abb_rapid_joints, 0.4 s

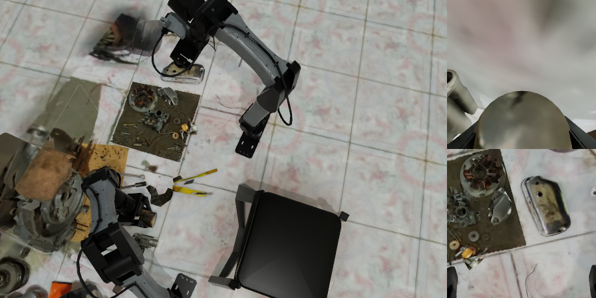R joints -14 78 99 -86 -5 -10, 271 -379 291, 43 -1 -90, -4 -100 0, 98. L joints -37 127 93 -86 12 -53, 213 120 27, -52 13 -84, 23 -93 -29, 54. Camera -60 79 1076, 12 -27 -96, -91 -41 0
T_ROB_R: MoveAbsJ [-13.8,78.0,99.0,-86.0,-5.3,-10.3], vmax, fine, tool0;
T_ROB_R: g_MoveTo 98.2;
T_ROB_L: MoveAbsJ [-37.4,127.3,93.2,-86.2,12.3,-52.6], vmax, fine, tool0;
T_ROB_L: g_MoveTo 53.8;

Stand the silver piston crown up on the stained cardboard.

T_ROB_L: MoveAbsJ [-37.2,126.4,91.8,-85.4,12.6,-52.3], vmax, fine, tool0;
T_ROB_L: g_MoveTo 12.9;
